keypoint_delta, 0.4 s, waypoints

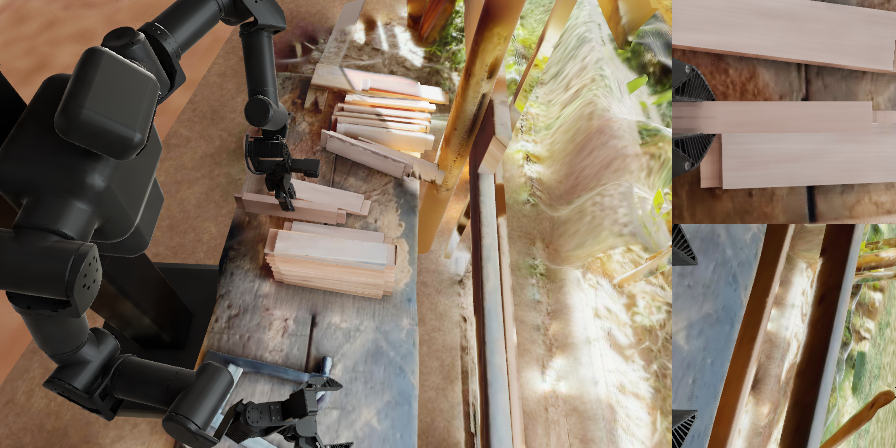R 35 996 131, 81 57 14, 19 -3 -98, 108. L -135 1060 725, 16 99 -3, -16 0 -99, 24. Camera 1156, 0 85 53, 100 0 0

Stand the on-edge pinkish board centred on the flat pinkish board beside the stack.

L594499456506499524498499477
